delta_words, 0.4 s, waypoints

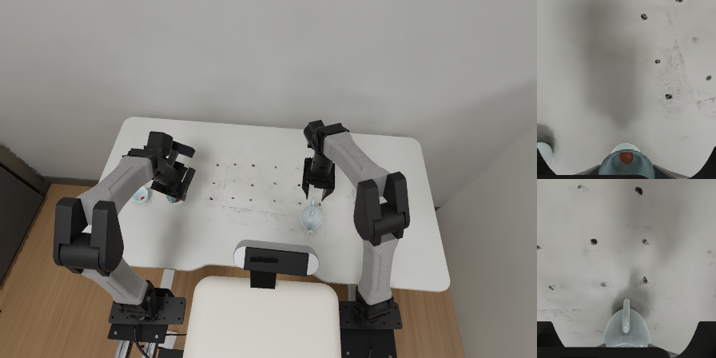R 168 845 424, 1 100 -3, 99 -2 -14, 45. L -274 856 428, 12 95 28, 93 -1 -37, 53. Camera 954, 2 87 50, 100 -3 0

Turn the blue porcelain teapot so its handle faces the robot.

R right 0 close 1 L left 114 up 10 away 16 tipaway 1 cw 2 tipright 1 close 10
